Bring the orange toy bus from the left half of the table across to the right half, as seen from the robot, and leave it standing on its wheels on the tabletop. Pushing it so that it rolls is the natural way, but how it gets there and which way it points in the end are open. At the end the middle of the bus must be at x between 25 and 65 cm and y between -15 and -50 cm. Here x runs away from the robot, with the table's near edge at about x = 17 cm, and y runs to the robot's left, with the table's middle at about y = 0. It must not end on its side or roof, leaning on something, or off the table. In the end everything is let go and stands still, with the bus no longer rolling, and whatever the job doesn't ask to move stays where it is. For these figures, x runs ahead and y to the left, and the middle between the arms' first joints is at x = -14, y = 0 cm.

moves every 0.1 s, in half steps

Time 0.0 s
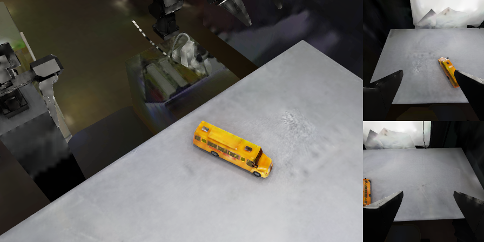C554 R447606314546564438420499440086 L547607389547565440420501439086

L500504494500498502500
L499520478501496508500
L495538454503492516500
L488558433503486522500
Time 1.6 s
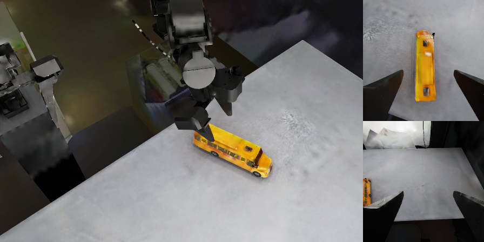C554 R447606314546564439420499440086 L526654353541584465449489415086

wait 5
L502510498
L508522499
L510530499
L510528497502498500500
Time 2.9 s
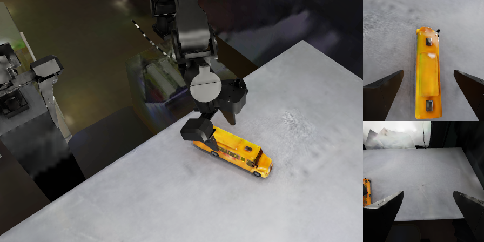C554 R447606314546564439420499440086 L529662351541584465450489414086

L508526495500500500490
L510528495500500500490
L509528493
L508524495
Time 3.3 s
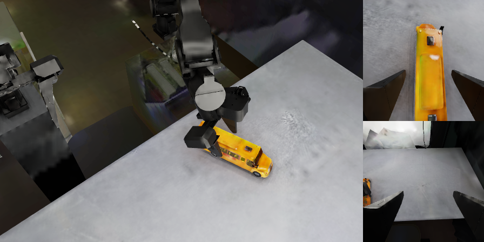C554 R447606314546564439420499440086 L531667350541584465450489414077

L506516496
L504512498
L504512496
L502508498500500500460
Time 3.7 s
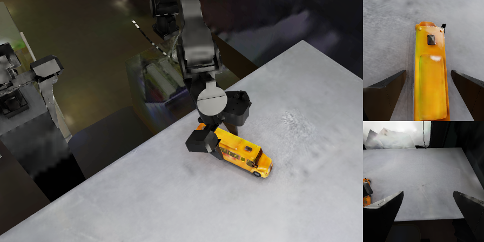C554 R447606314546564439420499440086 L532669349541584465450489414068

L502504500500500500460
L502502500500500500460
L502500502500500500460
L500500500500500500462
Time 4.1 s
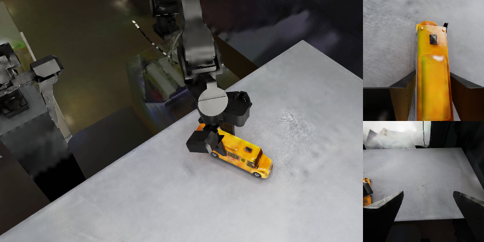C554 R447606314546564438420499440086 L532670349541584465450489414039

L500502500500500498462
L500502500500500500462
L500492502
L500482500
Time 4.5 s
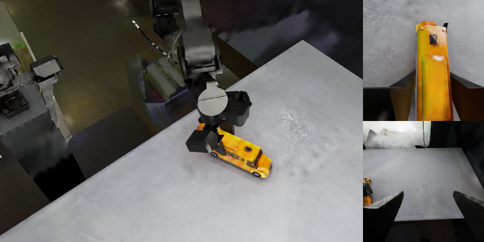C554 R447606314546564439420499440086 L532669349541585466450489414039

L500476502
L500476502
L498478504
L500476504
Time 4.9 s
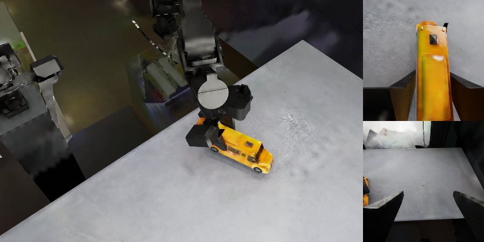C554 R447606314546564439420499440086 L532664350541585466450489414039

L500476506
L499476508
L498486504
L498494500
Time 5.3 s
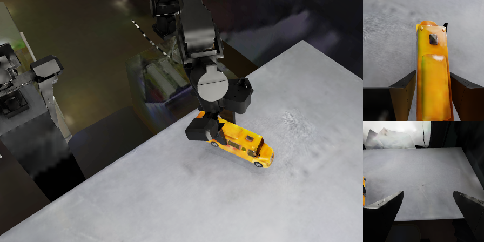C554 R447606314546564439420499440086 L531661351541585465450489414039

hold
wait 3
L495500490500504500490
L472500466502518500490
L440498432504536502490
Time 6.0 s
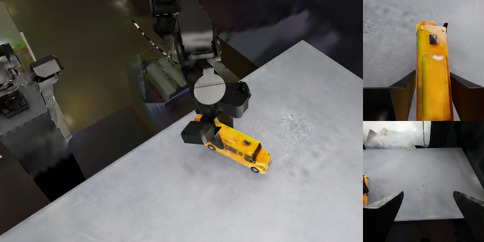C554 R447606314545564439420499440086 L528661346538585463443490418039

L406500408504554502490
L379502394502566502490
L357506392502574502490
L344506400500578502490
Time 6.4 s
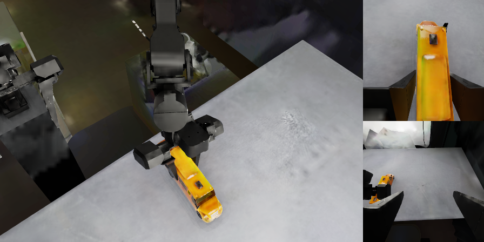C554 R447606314545564439420499440086 L503662326515586452413489452039

L337506415500578500490
L340508433498572500490
L359508451496560500490
L388508469496548500490
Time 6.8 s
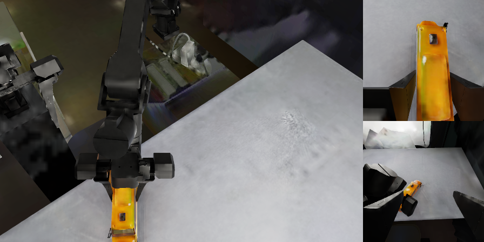C554 R447606314545564439420499440086 L473664313491586449401488497039

L433504484496530500490
L474502494498512500490
L496502500
hold
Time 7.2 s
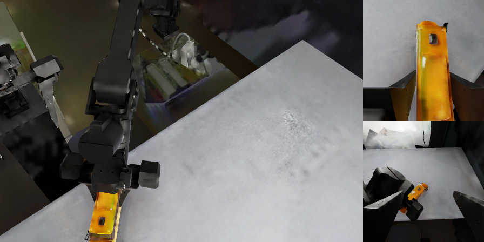C554 R447606314545564439420499440086 L467664312486585449401488507039

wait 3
L500506498
L498506496
L498510496
L498508496
L500510496
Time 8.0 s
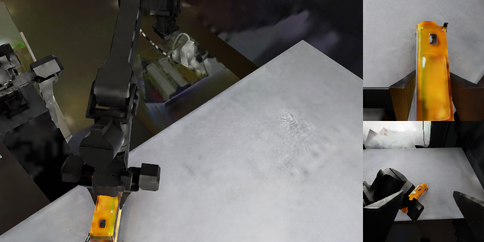C554 R447606314545564439420499440086 L467666311486585449401488507039

L500508496
L500508498
L502508498
L500510498
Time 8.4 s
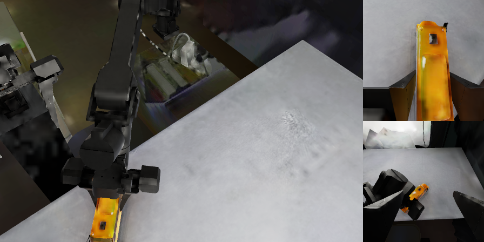C554 R447606314545564439420499440086 L467667311486585449401488507039

L500510498
L500508498
L500510500
L500506500
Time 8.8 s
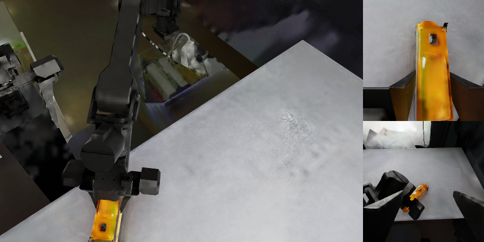C554 R447606314545564439420499440086 L467669310486585449401488507039

hold
hold
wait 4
L500502500500500500526
L500500500500500500526
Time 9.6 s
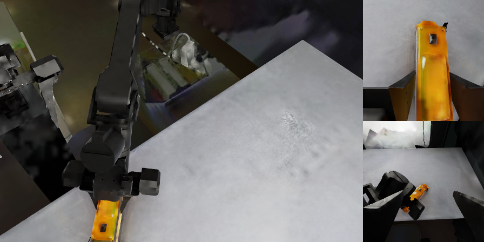C554 R447606314545564439420499440086 L467669310486585449401488507049

L500502502500500500524
hold
hold
hold
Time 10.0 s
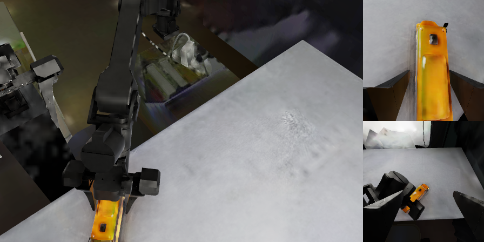C554 R447606314545564439420499440086 L467669310486585449401488507063

hold
hold
L502490504500500500523
L501482510502500500522
L503476512500500500510
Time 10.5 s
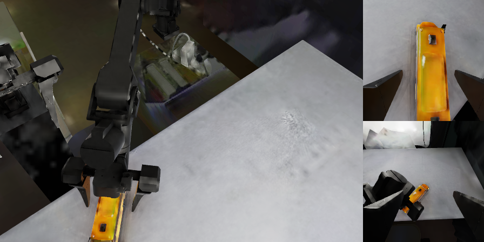C554 R447606314545564439420499440086 L467667312486585449401488507087

L503474512
L505476512
L503474512
L503476512
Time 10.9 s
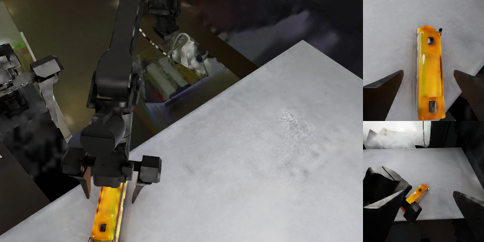C554 R447606314545564439420499440086 L468662314486585449401488506086

L503476512
L505476512
L503476512
L501476512
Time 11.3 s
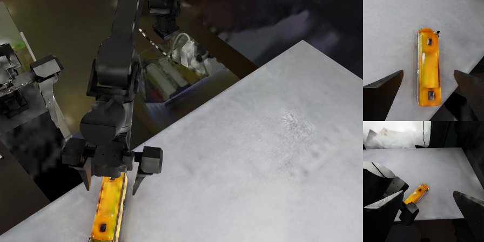C554 R447606314545564439420499440086 L468657316486585449401488506086

L503476512
L501484508
L500496502
hold
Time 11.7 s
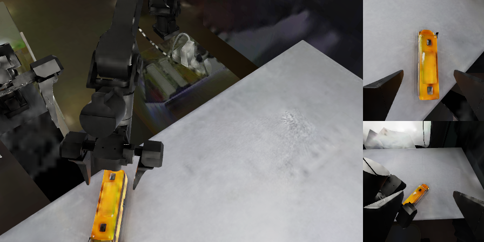C554 R447606314545564439420499440086 L469654317486585448401488506086

hold
hold
hold
hold
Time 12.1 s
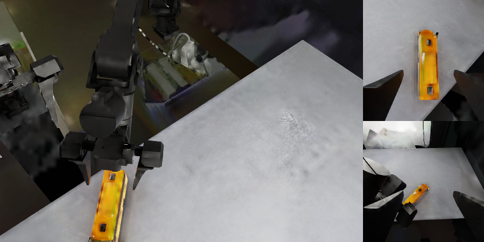C554 R447606314545564439420499440086 L469654317486585449401488506086

hold
hold
hold
hold
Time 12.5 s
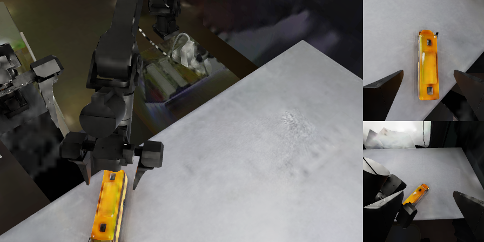C554 R447606314545564439420499440086 L469654317486585449401488506086

hold
hold
hold
hold
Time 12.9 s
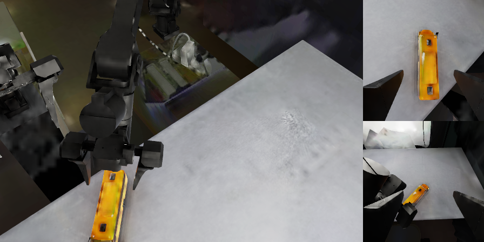C554 R447606314545564439420499440086 L469654317486585449401488506086

done
